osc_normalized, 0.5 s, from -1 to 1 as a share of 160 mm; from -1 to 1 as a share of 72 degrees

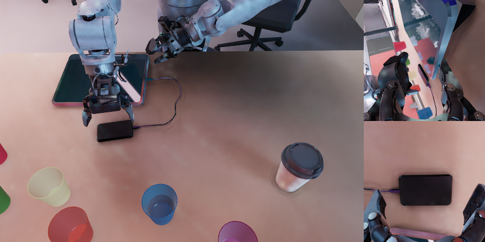R 531 -202 58, 48 7 -87, 17 -98 2, 121. L 227 -105 75, 23 -87 -44, -12 42 -90, 43. Camera 966 4 597, -64 -1 -77, 0 100 -1

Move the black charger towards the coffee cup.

[0.029, 0.013, -0.077, 0.000, 0.000, 0.000, -1.00, 0.005, 0.004, -0.001, 0.002, -0.002, -0.001, 0.31]
